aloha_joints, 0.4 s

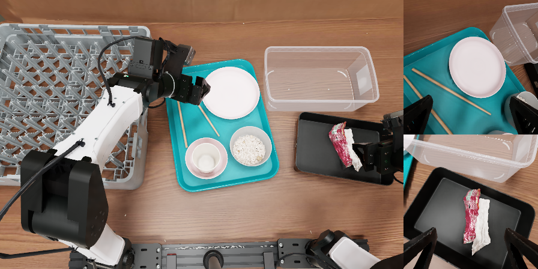R joints -44 76 51 -46 -33 -53, 259 -387 140, 58 15 -80, 24 -97 -1, 80. L joints -14 105 76 -23 27 0, 436 57 147, 39 -58 -71, -49 -79 37, 93. Camera 71 36 790, 33 0 -95, -3 -100 -1
[-0.252, 1.832, 1.324, -0.409, 0.467, 0.002, 0.99, -0.765, 1.331, 0.882, -0.803, -0.576, -0.929, 0.85]

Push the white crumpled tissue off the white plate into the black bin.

done
